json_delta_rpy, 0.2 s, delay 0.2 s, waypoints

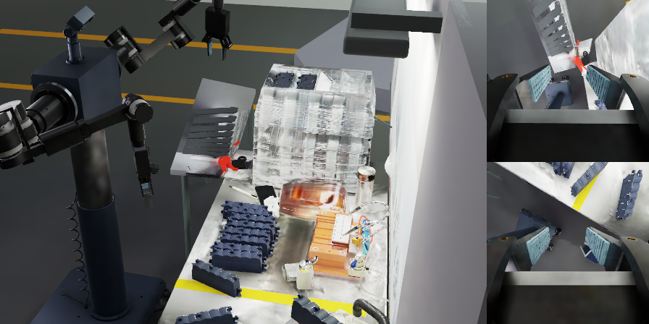R 418 -311 333, 5 3 -100, 50 -87 0, 58. L 417 518 542, -9 17 -98, 98 -18 -12, 57. Base. Head 8 45. Camera 1130 -1867 1425, -21 84 -49, 97 24 0

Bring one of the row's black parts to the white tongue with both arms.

{"right": {"position": {"x": 0.2, "y": 0.0, "z": 0.4}, "rotation": {"roll": -0.1, "pitch": -0.8, "yaw": 0.6}}, "left": {"position": {"x": -0.4, "y": 0.0, "z": -0.1}, "rotation": {"roll": 0.0, "pitch": 0.0, "yaw": -0.1}, "grip": 0.67}, "base": {"forward": 20.2, "left": -0.8, "turn_left": -0.6}, "head": {"pan": 0.0, "tilt": -0.1}}
